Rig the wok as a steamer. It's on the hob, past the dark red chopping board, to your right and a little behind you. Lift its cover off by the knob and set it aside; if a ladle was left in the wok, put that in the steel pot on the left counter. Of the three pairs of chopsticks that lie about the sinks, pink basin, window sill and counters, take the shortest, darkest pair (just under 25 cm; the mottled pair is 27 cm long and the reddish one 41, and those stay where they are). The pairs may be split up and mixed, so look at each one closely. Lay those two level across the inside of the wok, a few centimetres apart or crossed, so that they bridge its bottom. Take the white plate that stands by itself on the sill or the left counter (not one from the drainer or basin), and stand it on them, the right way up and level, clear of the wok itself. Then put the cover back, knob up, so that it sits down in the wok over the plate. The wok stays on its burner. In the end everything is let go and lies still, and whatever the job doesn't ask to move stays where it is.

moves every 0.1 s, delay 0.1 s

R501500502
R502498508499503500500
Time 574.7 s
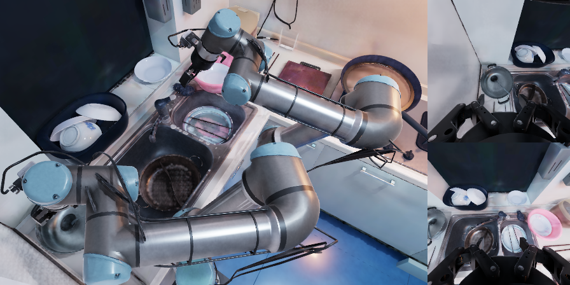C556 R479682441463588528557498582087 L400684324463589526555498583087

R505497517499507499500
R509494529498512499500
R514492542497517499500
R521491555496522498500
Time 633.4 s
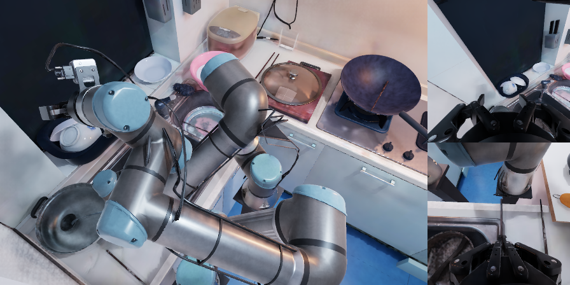C556 R442765335528595483450499413005 L418629360437559550576536554087

R517460560
R522459560
R527454565
R535451568
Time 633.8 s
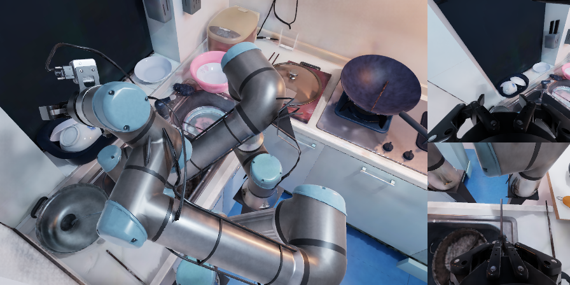C556 R447755349528595483450499413005 L418629360437559550576536554087

R529462553
R533461553
R537460553
R543455557
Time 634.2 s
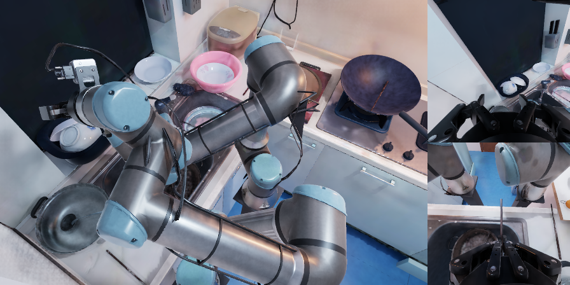C556 R454745363527595483450499413005 L418629360437559550576536554087

R548451561
R539462548
R539460549
R541459550
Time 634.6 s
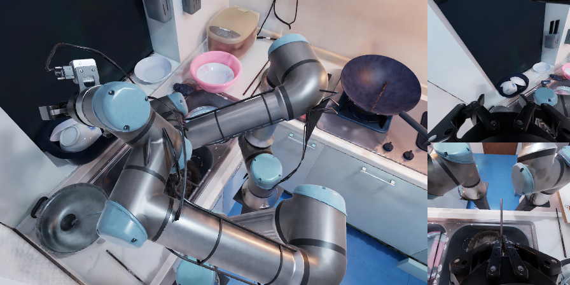C556 R464734377528595483450499413005 L418629360437559550576536554087

R545455555
R548451560
R538462547
R539460548
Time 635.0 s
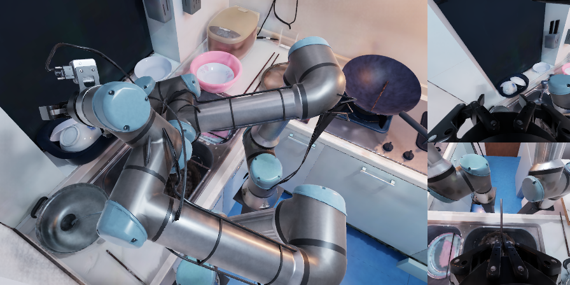C556 R474723390528595483450499413005 L418629360437559550576536554087

R541459550
R545454555
R549451560
R539461547
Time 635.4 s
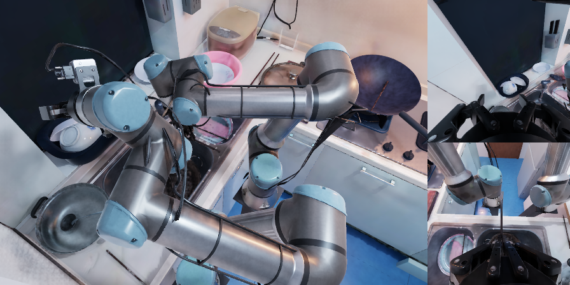C556 R483713402528595483450499413005 L418629360437559550576536554087

R540460548
R541459550
R545454555
R549451560
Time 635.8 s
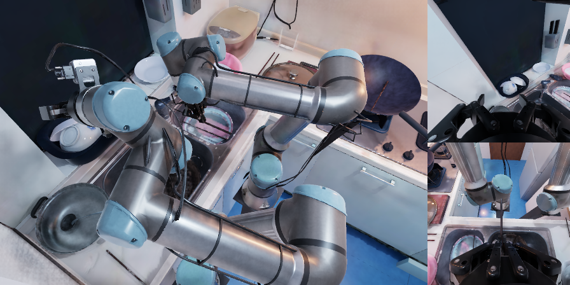C556 R493703414527595483450499413005 L418629360437559550576536554087

R538461546
R540461548
R538463545
R538462547
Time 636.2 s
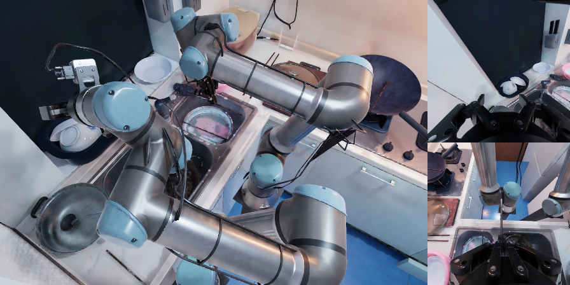C556 R503693427527595483450499413005 L418629360437559550576536554087

R530470536
R521480525
R512489514
R506495507
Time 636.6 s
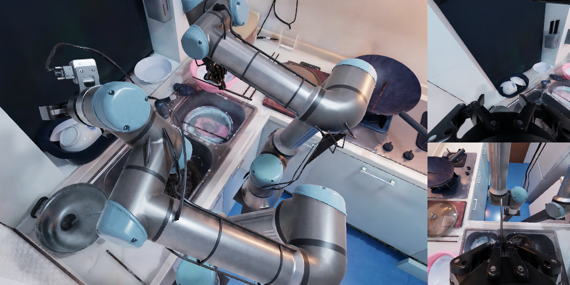C556 R509686435527595483450499413005 L418629360437559550576536554087

R503498503
R501499502
hold
hold
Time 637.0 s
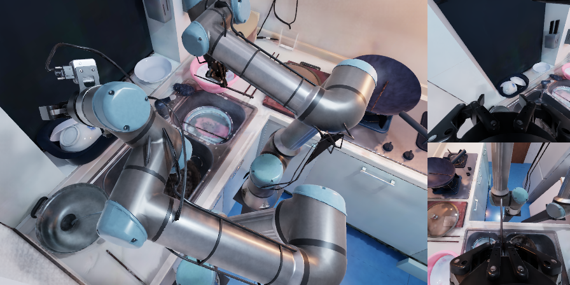C556 R510686436528595483450499413005 L418629360437559550576536554087

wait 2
R501500502501501500495
R502498508501504500495
R504496518500508500495
R507494531500513500495
R513493545500519500495
R520492559500524500495
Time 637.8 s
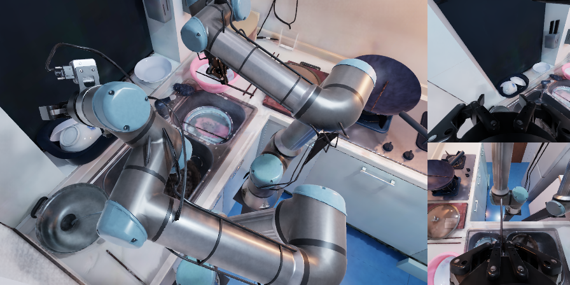C556 R511685441526595482444499417005 L418629360437559550576536554087

R531492573500529500495
R544494585500533500495
R560496594501537500495
R578499601501541500495
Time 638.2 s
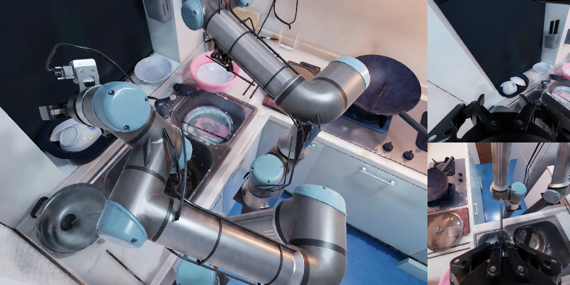C556 R519683459521595476426500433005 L418629360437559550576536554087

R566501578501532500495
R582504580501534500495
R601508579500536500495
R585508562500529500495
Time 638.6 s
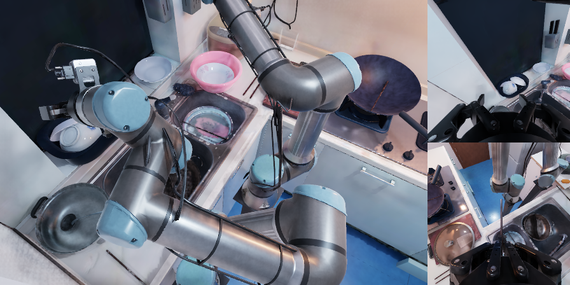C556 R537683480513595471409500458005 L418629360437559550576536554087

R607512563500533501495
R629517559500536501495
R607515545500529500495
R629519540500532500495
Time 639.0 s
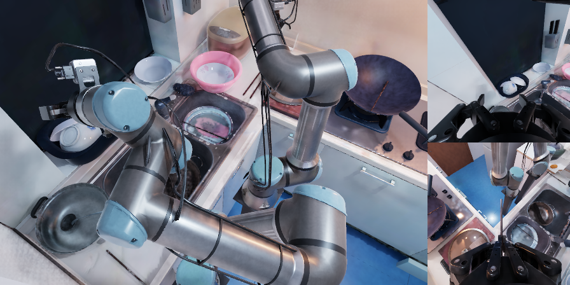C556 R563686496504595469401500485005 L418629360437559550576536554087

R597515526500524500495
R621520521501528500495
R642525512501532500495
R618522507501526500495
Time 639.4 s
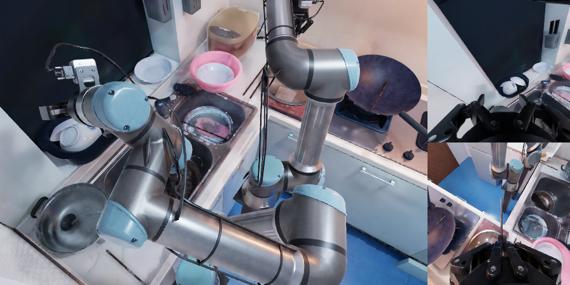C556 R591690503497595469400500508005 L418629360437559550576536554087

R635526497500529500495
R600520494500521500495
R615524484500524500495
R626528473500526500495
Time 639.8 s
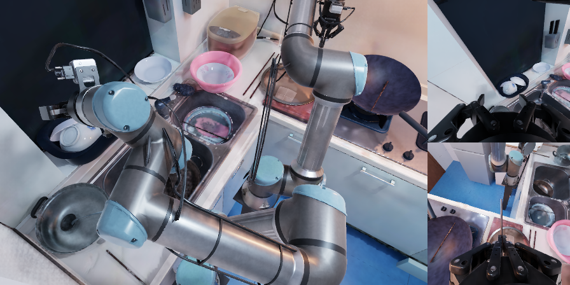C556 R620696503491595470404500529005 L418629360437559550576536554087

R602523476500521500495
R608525468500522500495
R604526462500521500495
R600526458500521500495
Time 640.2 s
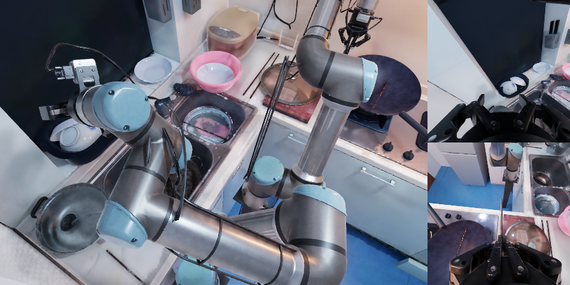C556 R647702497485595472412500547005 L418629360437559550576536554087

R589524459500519500495
R567519467500514500495
R544512477500509500495
R525507487501505500495
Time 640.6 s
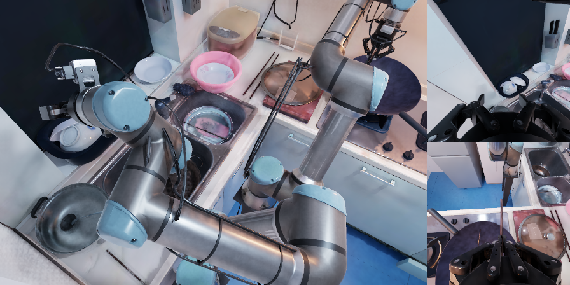C556 R667707488482595474419500559005 L418629360437559550576536554087

R513504493501503500495
R506502497
R502501499
hold
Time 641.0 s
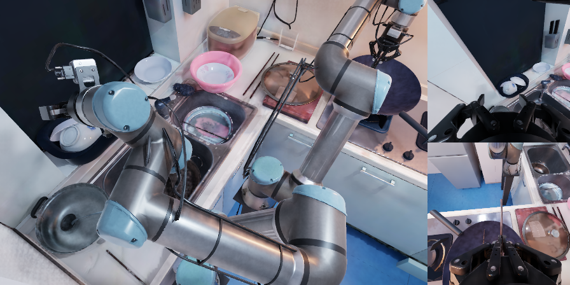C556 R671708486481595476421500561005 L418629360437559550576536554087

hold
hold
hold
hold
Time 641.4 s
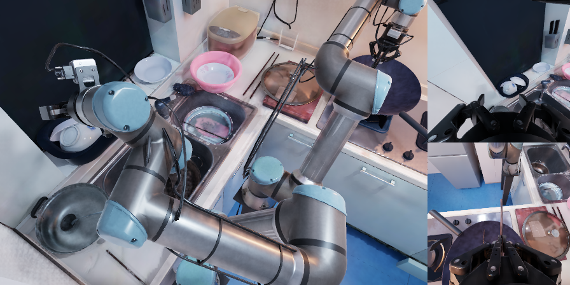C556 R670708486481595476421500561005 L418629360437559550576536554087

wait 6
R514525510
R544583529
R570643542
R564632537
R548603526
R539591519
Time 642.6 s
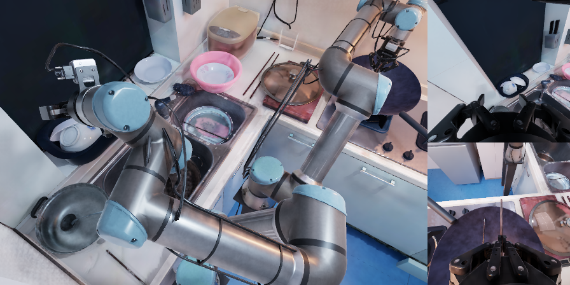C556 R684735495481595476421500561005 L418629360437559550576536554087

R525562512
R517544508
R510527504
R505515502
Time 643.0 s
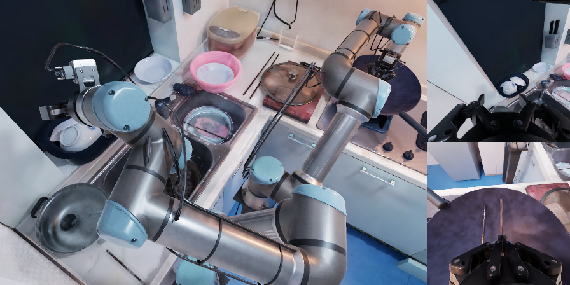C556 R690749498481595476421500561005 L418629360437559550576536554087

R503507500
hold
hold
R499498499
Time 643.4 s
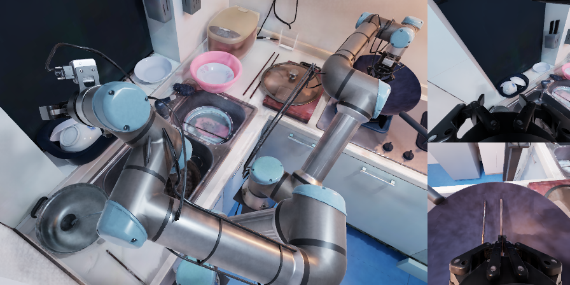C556 R691752498481595476421500561005 L418629360437559550576536554087

R499497499
R498497499
R498497499
R498497499
R499497499
R499497499
R499497499
R499497500
R499497500
R499497500
R499497500
R499497500
R499497500
R499497500
R499497500
R499498500
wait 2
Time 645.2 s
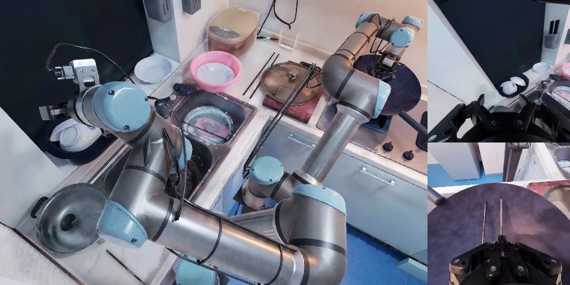C556 R691751498481595476421500561005 L418629360437559550576536554087

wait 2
R500505500
R501509500499500500495
R501511500
R501512500
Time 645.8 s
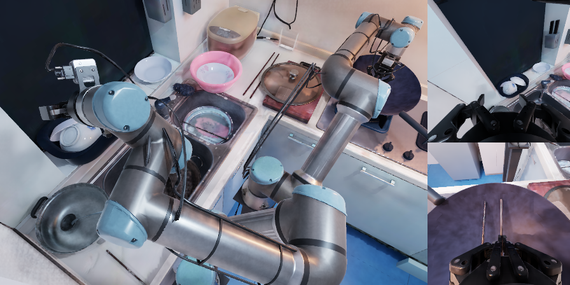C556 R691751498481595476421500561005 L418629360437559550576536554087

R500512500499500500517
R500510500499500500517
R500508500499500500517
R500506500500500500517
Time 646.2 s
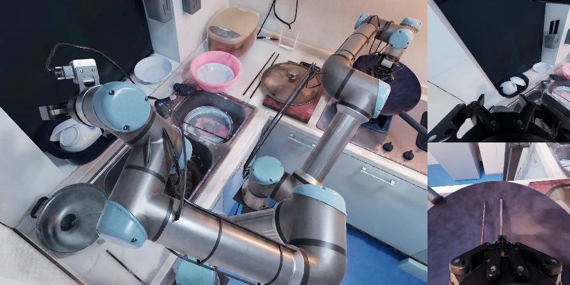C556 R691753498481595475421500561009 L418629360437559550576536554087

R500505500500500500513
R500504500
R501497500
R501491500
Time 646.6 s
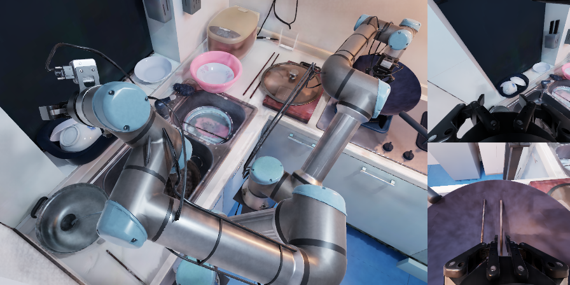C556 R691754498481595475421500561022 L418629360437559550576536554087

R494481500
R487473501502500500500
R470465501504500500500
R454459501506500500500
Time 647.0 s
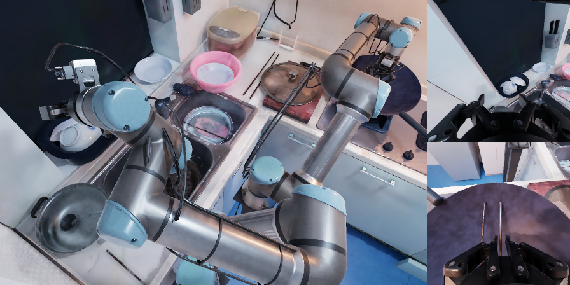C556 R689749498481595476421500561022 L418629360437559550576536554087

R439455501507500500500
R428451500509500500500
R422448500509500500500
R439460499507500500500
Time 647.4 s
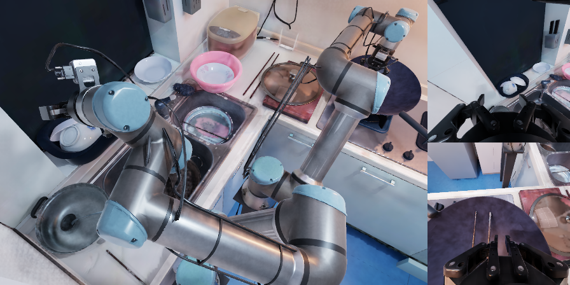C556 R674738498481596482421496561022 L418629360437559550576536554087

R437459499508500500500
R435458499508500499500
R428454500509500499500
R421450500510500499500
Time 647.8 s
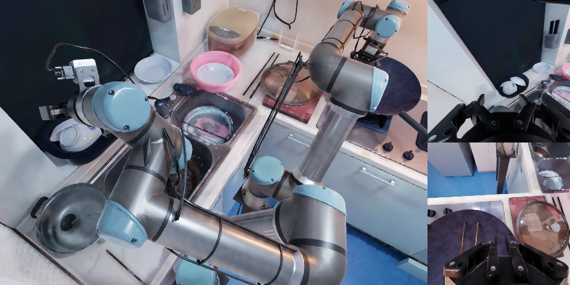C556 R658728498482598488421492560022 L418629360437559550576536554087

R438461500508500500500
R437459499508500500500
R435458499508500500500
R428453499509500500500
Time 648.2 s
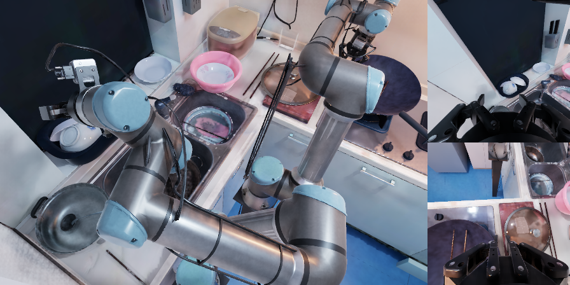C556 R642717498482598495421488560022 L418629360437559550576536554087

R422449499509500500500
R439460500507500500500
R437460500508500500500
R435458500508501500500
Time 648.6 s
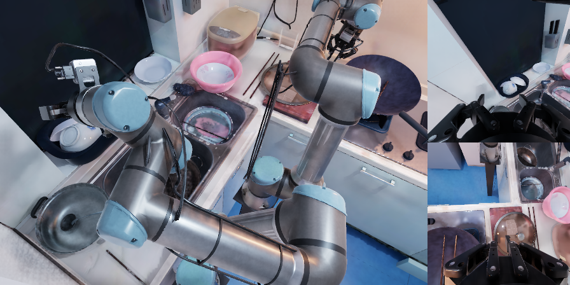C556 R625706497482598502421484559022 L418629360437559550576536554087

R428454500509501500500
R422449500510501499500
R439460499507500500500
R437459499508500500500
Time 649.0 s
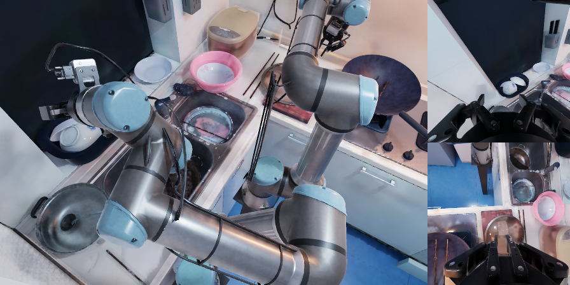C556 R608695497483598509421481558022 L418629360437559550576536554087

R435458499508500500500
R428453500509500500500
R422449500509500499500
R439460500507500500500
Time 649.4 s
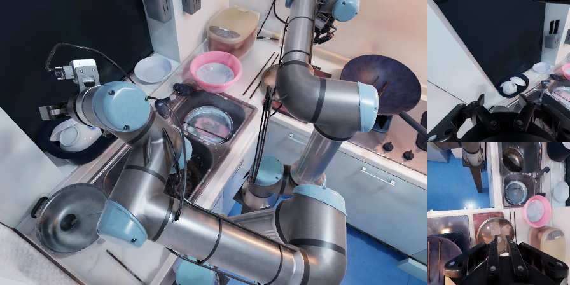C556 R592685497483597516421477557022 L418629360437559550576536554087

R437459499507500499500
R441461499507500500500
R439460499508500500500
R453469500506500500500
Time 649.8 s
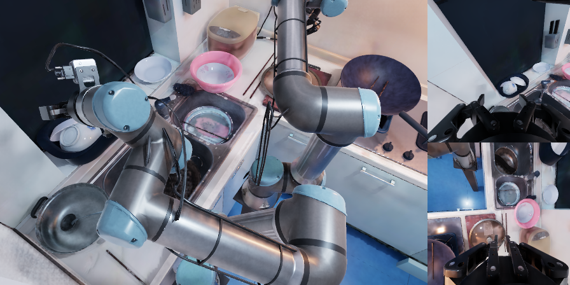C556 R577675497483596522421474555022 L418629360437559550576536554087

R468479500504500500500
R482488500
R492493500
R496496501
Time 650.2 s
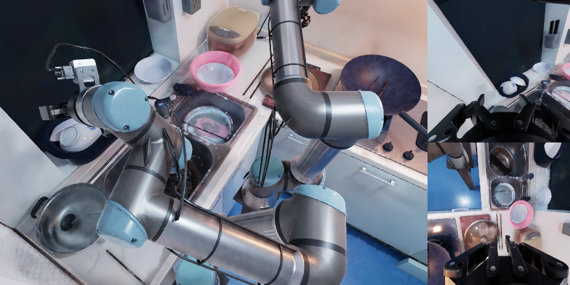C556 R569670497483595525421472554022 L418629360437559550576536554087

R499497501
hold
hold
hold
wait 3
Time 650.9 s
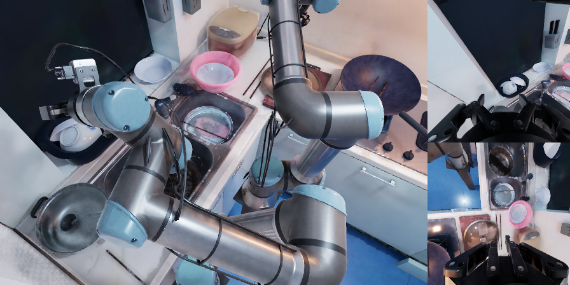C556 R569669497483595525421472554022 L418629360437559550576536554087

R498502503
R491508512501500500500
R481516526502500501500
R467526543503499502500
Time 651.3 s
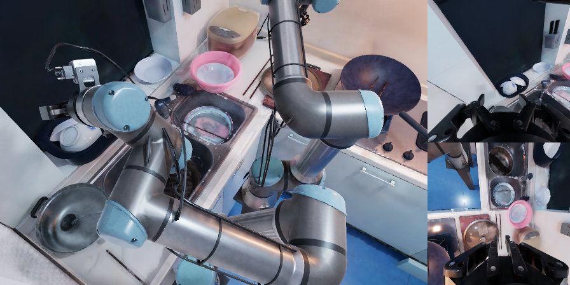C556 R568670498483595526421471554022 L418629360437559550576536554087

R451537558504499504500
R435548570505498505500
R417558578506498507500
R431548561505498506500
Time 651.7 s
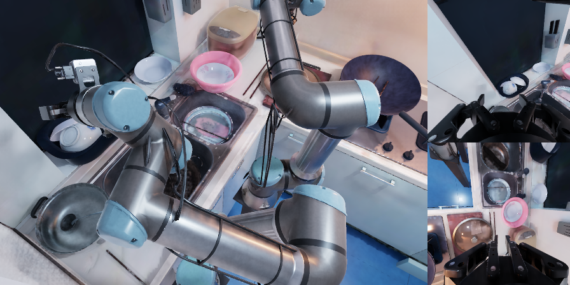C556 R556679513480594529421467552022 L418629360437559550576536554087

R419556562505498507500
R405563560505498508500
R422552547504498506500
R405562546505498508500
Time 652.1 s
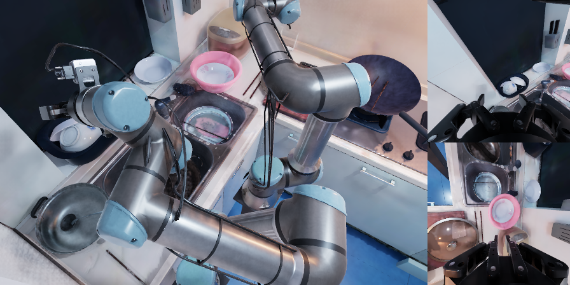C556 R535692528474591533423460549022 L418629360437559550576536554087

R392570542505497509500
R411558531504498508500
R396567526504497510500
R386573518503497511500
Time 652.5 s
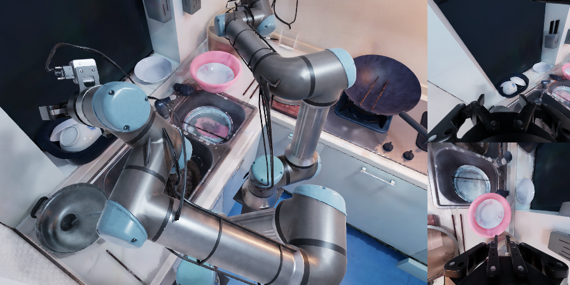C556 R513707538467587536425453546022 L418629360437559550576536554087

R408559511502497509500
R397566504502497510500
R393569494502496511500
R414556493501497509500
